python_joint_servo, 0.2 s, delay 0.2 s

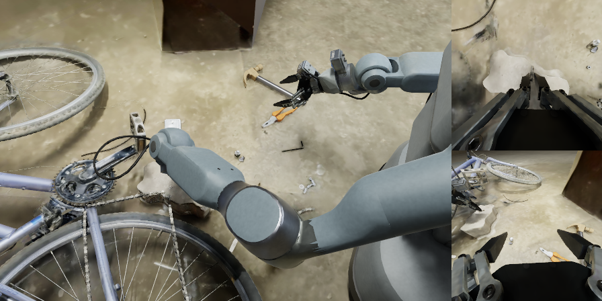R joints -91 67 22 116 21 -25 9, 429 -208 247, 83 12 -55, 14 -99 0, 101. L joints 8 -65 48 -49 -29 34 34, 625 115 130, 24 -29 -92, -85 -52 -6, 10. Camera 247 559 1052, 24 -51 -83, -90 -43 0
right.servo_j([-1.581, 1.163, 0.389, 2.024, 0.360, -0.444, 0.152])
right.gripper.move(0.101)
left.servo_j([0.137, -1.137, 0.844, -0.862, -0.514, 0.591, 0.594])
left.gripper.move(0.010)

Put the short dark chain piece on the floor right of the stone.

left.servo_j([0.203, -1.160, 0.775, -0.899, -0.580, 0.656, 0.443])
left.gripper.move(0.000)
